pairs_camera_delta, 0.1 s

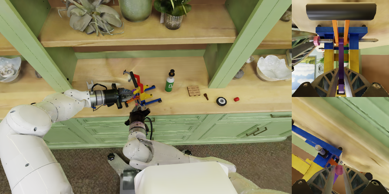R -51 46 857, -5 -56 82, -81 50 29, 15. L -68 -20 839, 90 -12 41, -32 -82 48, 7. Camera 809, 0 -50 -87

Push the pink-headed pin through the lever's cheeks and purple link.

R: position x=-2 y=-4 z=+2 rotation rx=+0.0 ry=-0.1 rz=+0.1 grip=-15 | L: position x=+0 y=+0 z=+0 grip=-7
